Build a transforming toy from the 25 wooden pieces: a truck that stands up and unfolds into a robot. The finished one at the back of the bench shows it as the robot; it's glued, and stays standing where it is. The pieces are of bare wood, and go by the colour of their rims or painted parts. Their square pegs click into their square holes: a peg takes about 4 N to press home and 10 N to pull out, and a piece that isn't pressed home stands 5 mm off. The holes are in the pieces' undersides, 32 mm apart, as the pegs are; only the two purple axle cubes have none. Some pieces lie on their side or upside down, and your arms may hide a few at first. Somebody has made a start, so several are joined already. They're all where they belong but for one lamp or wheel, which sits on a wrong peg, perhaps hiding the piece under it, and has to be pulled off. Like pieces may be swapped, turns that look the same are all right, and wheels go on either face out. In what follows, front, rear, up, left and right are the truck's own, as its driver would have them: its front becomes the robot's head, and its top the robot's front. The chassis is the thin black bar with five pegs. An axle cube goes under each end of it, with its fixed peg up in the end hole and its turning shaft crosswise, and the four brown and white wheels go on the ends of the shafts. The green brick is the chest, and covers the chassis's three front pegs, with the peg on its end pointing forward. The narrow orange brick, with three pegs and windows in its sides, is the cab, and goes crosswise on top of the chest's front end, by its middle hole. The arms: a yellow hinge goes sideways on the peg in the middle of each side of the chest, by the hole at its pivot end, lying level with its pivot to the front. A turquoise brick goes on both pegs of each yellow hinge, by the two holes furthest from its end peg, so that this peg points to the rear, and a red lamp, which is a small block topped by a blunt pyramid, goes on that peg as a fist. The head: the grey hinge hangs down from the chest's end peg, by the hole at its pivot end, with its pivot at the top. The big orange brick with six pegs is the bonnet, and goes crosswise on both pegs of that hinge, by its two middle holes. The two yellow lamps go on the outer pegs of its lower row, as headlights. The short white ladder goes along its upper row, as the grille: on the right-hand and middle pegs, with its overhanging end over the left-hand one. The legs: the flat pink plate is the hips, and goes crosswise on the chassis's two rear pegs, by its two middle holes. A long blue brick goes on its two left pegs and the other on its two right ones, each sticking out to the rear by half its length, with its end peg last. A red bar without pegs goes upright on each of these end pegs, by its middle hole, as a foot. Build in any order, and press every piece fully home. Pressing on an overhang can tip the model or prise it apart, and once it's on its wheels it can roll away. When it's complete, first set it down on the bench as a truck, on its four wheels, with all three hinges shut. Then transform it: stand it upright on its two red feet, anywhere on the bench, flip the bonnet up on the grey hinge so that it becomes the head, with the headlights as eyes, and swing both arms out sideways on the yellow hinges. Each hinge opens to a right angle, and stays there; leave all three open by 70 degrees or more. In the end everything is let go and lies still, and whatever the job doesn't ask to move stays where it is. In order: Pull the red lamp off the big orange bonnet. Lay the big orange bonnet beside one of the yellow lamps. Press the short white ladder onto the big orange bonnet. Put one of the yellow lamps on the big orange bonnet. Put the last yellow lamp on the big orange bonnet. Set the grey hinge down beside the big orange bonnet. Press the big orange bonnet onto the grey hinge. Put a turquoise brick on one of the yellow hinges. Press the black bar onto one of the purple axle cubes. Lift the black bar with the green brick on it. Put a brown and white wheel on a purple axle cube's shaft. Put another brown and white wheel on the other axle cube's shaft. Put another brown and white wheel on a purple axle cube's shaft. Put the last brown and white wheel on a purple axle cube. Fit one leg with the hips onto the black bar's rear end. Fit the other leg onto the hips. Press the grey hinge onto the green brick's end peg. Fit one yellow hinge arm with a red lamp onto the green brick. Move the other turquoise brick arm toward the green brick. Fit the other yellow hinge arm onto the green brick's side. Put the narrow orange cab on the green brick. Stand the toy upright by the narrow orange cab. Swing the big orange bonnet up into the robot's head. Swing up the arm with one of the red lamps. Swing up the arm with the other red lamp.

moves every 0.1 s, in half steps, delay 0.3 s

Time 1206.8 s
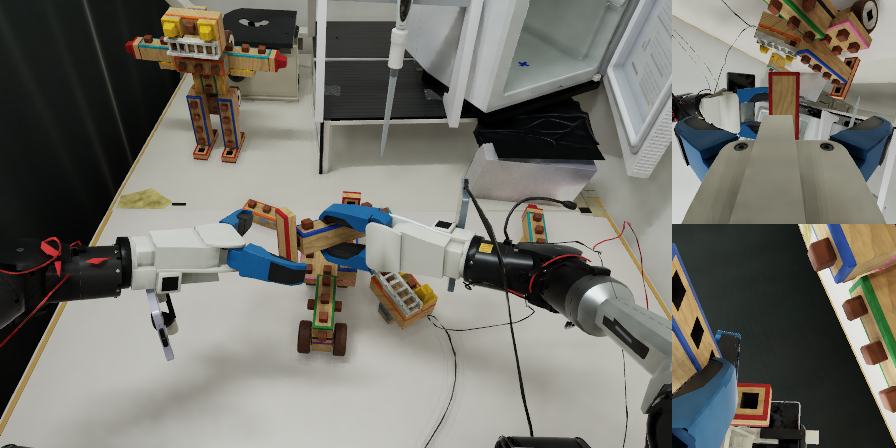C548 R501623357415526546508592462040 L491623350587535535453536580029

R469486454502482506490 L502500503
R470486455502482506490 L502500503
R471486454502480506490 L502500503
R478490466501486504490
